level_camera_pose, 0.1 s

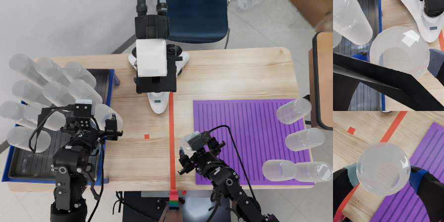R 47 722 99, -38 72 58, 84 0 54, 60. L -221 609 173, 5 69 73, 100 1 -8, 67. Camera 868, -4 96 29, 100 5 0
R512681275462572558584500554060 L445652293505569573600501492067

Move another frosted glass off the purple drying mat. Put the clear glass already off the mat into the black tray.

R495679282455570555577500563046 L428651294486567573598501518050
